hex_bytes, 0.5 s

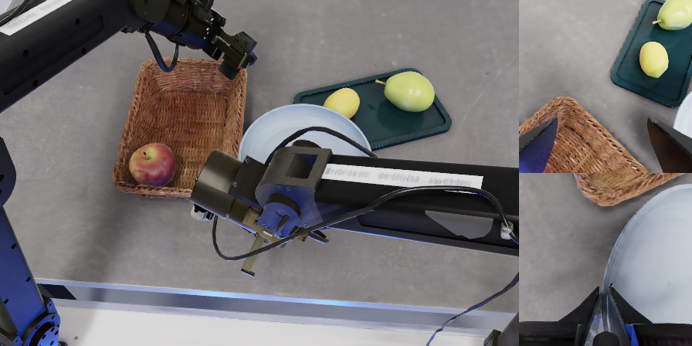R 28 596 322, 2 86 51, 43 -47 77, 6. L -33 513 552, 49 75 44, 67 -1 -74, 73. Camera 712, 1 84 54, 100 -1 0

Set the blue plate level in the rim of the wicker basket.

A589798FC8F99B7478FFF65D5F85B97748AD862155
